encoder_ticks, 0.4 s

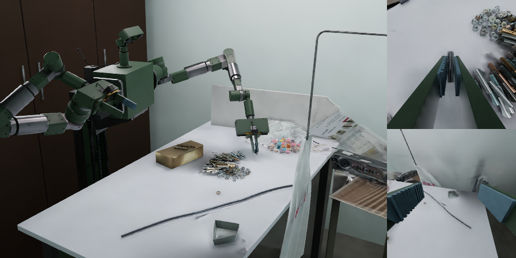R joints 146 20 -67 -137 110 83 53, 265 -479 403, 93 -1 -37, -2 -100 -1, 86. L joints -18 57 37 -102 -100 21 -1, 585 164 49, 31 -57 -76, -88 -47 -1, 10. Camera 944 -1676 829, -32 88 -34, 94 34 0
3714,2279,1285,488,3304,2989,2646,86,1845,2699,2472,883,915,2281,2042,10

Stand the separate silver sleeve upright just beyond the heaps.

3714,2279,1285,488,3304,2989,2646,86,1835,2695,2462,880,902,2295,2047,0
